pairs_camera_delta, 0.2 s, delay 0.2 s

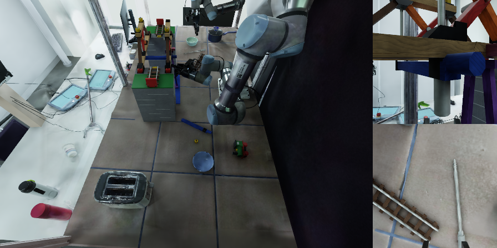R 102 -905 1596, 9 61 79, -19 -77 61, 42. L -115 -434 1206, -88 -41 25, 48 -72 50, 31. Camera 1019, 1 -57 -82

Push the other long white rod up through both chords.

R: position x=+80 y=+12 z=+114 rotation rx=+4.1 ry=+0.9 rz=-6.7 grip=+1 | L: position x=+0 y=+0 z=+0 grip=+1
